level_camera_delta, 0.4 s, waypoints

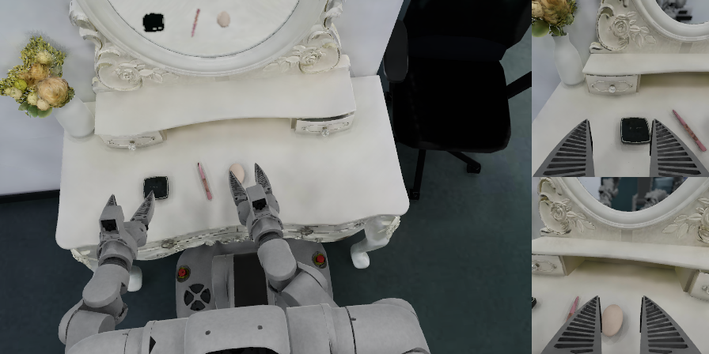R -71 1138 461, -27 42 86, 95 0 30, 60. L -354 1112 381, -8 56 83, 100 0 10, 89. Camera 1237, -1 93 37, 100 1 0

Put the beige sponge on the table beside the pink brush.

R532474478498500499501 L499500500500500500502
